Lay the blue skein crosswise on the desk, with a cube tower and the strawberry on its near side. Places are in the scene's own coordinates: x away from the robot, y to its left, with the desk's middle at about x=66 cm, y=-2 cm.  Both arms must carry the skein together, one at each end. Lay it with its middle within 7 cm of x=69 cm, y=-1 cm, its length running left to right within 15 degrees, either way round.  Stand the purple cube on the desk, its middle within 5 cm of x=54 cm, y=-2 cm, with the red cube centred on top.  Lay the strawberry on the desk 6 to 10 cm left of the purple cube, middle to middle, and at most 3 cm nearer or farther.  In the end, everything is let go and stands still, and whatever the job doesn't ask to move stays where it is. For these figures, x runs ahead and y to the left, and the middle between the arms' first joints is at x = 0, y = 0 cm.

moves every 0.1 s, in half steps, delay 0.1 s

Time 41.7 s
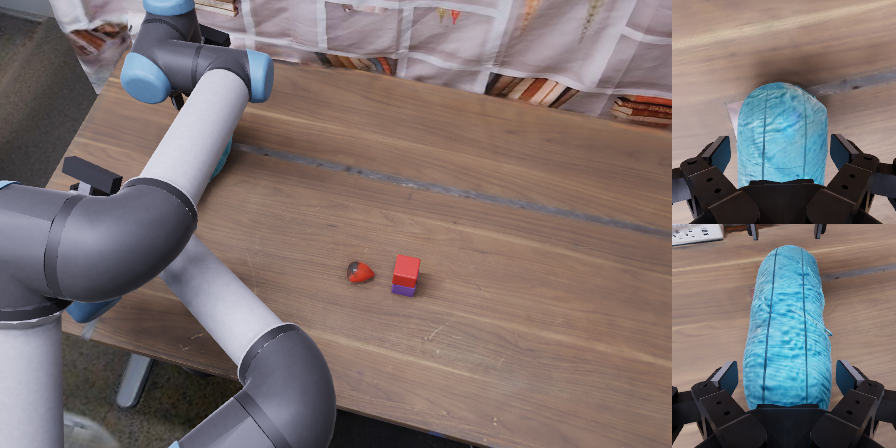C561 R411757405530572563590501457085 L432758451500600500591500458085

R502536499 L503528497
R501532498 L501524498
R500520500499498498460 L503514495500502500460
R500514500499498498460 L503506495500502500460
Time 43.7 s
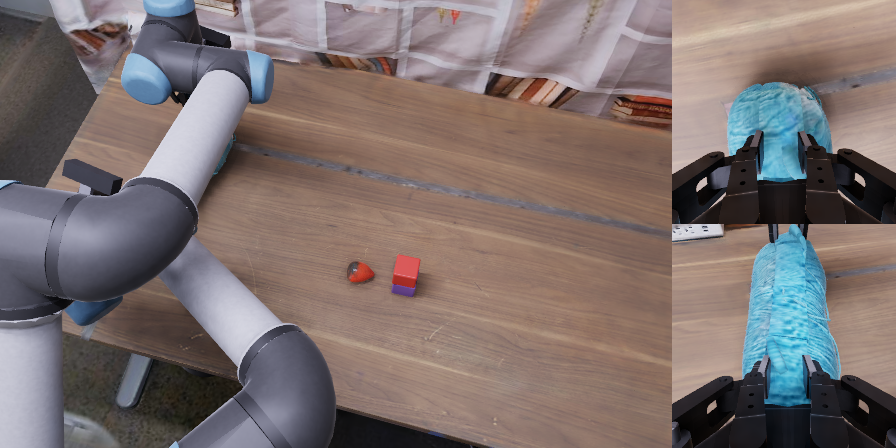C561 R411756404530572563591499458027 L432757451500600500591500458028

R501466502 L500466500
R501470504 L500470500
R501470502 L502468499
R499466504 L502466501
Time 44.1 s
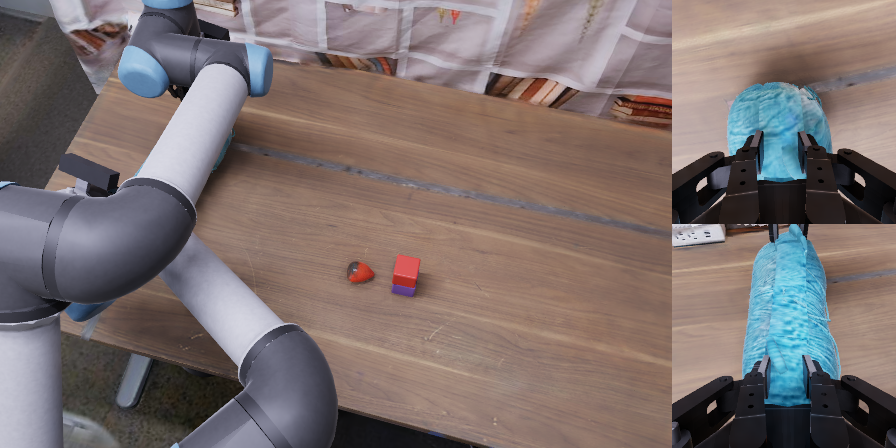C561 R411753404530572563591499458027 L432754451500600500591500458028

R501470504 L500468500
R501482504 L501480502
R501490502 L500488500
R501490502 L502490499
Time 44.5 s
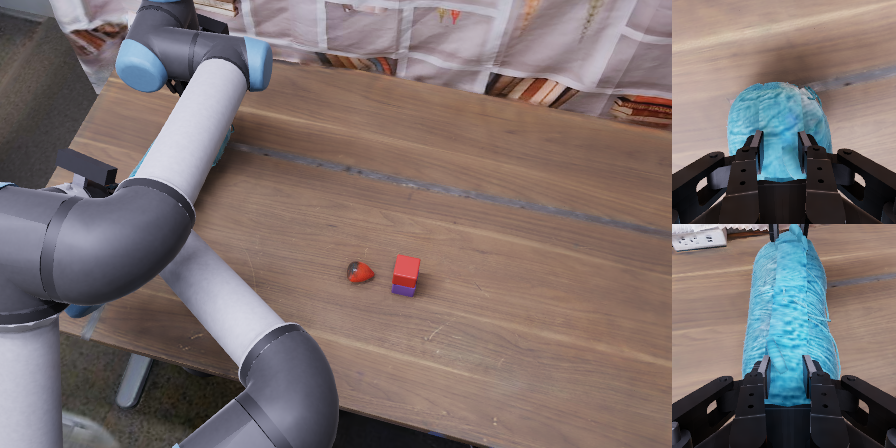C561 R411750404530572563591499458027 L432751451500600500591500458028

R501492502 L502492499
R501492502 L500492500
R501492502 L500492500
R501492502 L502492499
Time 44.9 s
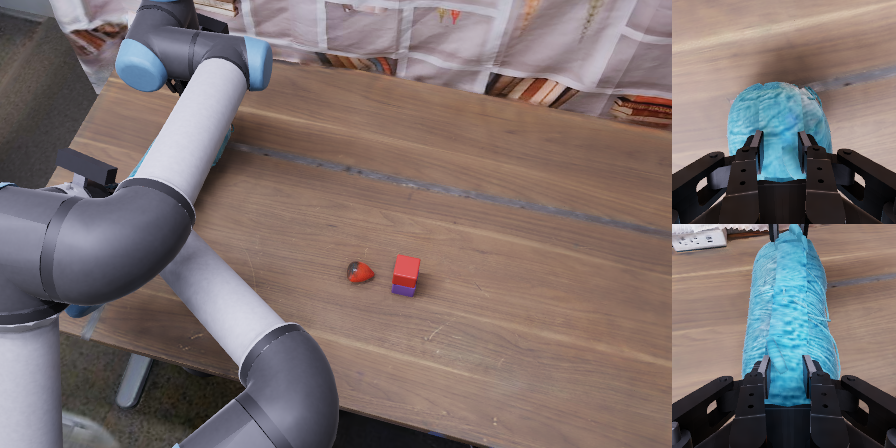C561 R411750404530572563591499458026 L432751451500600500591500458028

R501492502 L502494499
R501494502
R501496502
hold
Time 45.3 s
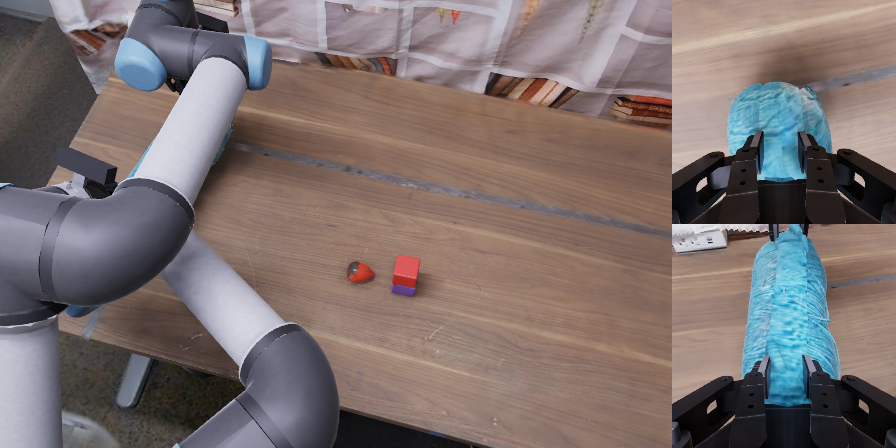C561 R411750404530572563591499458026 L432750451500600500591500458028

hold
hold
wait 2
R513498501500496500490 L505500503498496501490
R523498500500492500490 L510500506498492501490
